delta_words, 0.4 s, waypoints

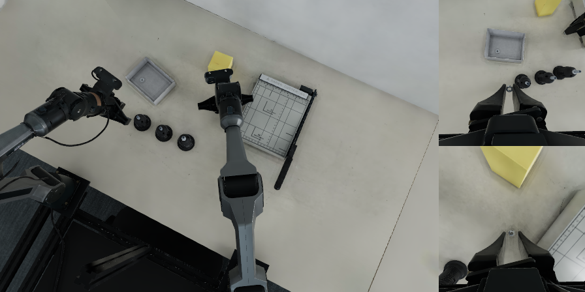R 17 1074 340, -1 99 16, 99 -1 15, 21. L -291 981 315, 24 93 29, 78 -1 -62, 12. Camera 1101, 0 98 19, 100 0 0

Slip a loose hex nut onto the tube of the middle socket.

R left 3 down 12 away 3 tipaway 0 L right 16 down 14 near 25 tipaway 2 cw 6 tipright 1 close 12
